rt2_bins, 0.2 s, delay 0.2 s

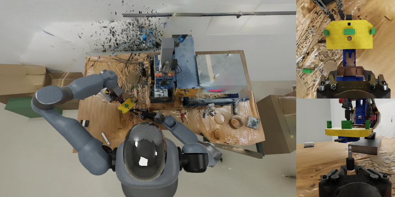R 366 114 25, 36 91 -19, 93 -37 0, 19. L 442 218 124, 1 1 -100, -68 73 0, 63. Camera -16 -15 1283, 36 1 -93, -1 -100 -1

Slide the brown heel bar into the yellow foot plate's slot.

0 130 133 128 128 128 128 247 128 128 128 128 128 128 140
